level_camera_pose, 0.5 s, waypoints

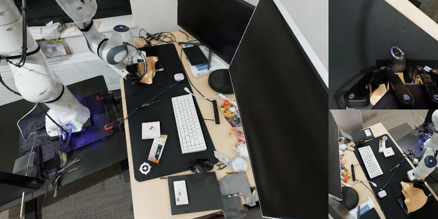R -184 750 655, 1 100 0, -71 1 71, 35. Camera 766, -1 86 51, 100 1 0
R454687414501600500429501571035

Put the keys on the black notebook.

R454677414501600500429501571000
